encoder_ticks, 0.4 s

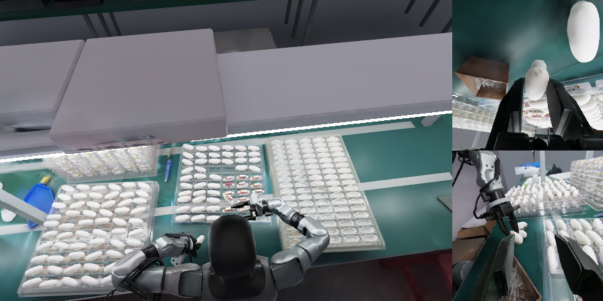R joints -53 -58 63 6 70 -20 60, 241 -18 169, -6 100 -5, 99 5 -16, 43. L joints -39 100 -56 -46 92 -35 -12, 166 144 63, 27 -33 -90, 67 74 -7, 22. Camera -89 20 1079, 57 -3 -82, -9 -100 -3
1441,1388,2767,2120,2843,1817,2727,43,1603,3186,1411,1528,3092,1650,1907,22

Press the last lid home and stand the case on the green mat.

1441,1388,2767,2120,2843,1817,2727,43,1641,3115,1377,1579,3166,1671,1895,16
